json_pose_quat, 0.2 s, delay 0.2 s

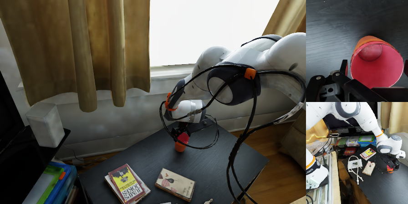R 615 2 89, -1 0 -100, -13 99 0, 88. Camera 22 456 872, 73 -32 -60, -36 -93 6
{"arm": {"position": [0.615, 0.002, 0.089], "rotation": [0.003, 0.065, -0.998, 0.002], "gripper": 0.088}}

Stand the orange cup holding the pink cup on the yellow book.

{"arm": {"position": [0.615, 0.002, 0.073], "rotation": [0.002, 0.064, -0.998, 0.002]}}
